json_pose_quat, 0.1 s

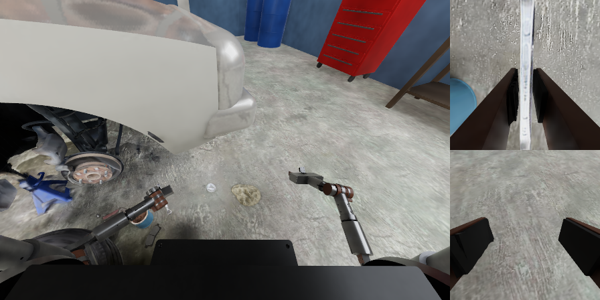R 657 -451 187, 72 2 -69, 1 -100 -2, 72. L 554 396 67, 31 21 -93, 53 -85 -1, 15. Base. Head 0 48. Camera 153 0 969, 67 0 -74, 0 -100 1
{"right": {"position": [0.657, -0.451, 0.187], "rotation": [0.009, -0.919, 0.000, -0.393], "gripper": 0.072}, "left": {"position": [0.554, 0.396, 0.067], "rotation": [0.057, -0.943, -0.272, -0.182], "gripper": 0.015}, "base": [0.000, 0.000, 0.000], "head": [0.000, 0.846]}

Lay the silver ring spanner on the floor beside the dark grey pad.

{"left": {"position": [0.546, 0.354, 0.067], "rotation": [0.037, -0.968, -0.166, -0.187], "gripper": 0.000}}
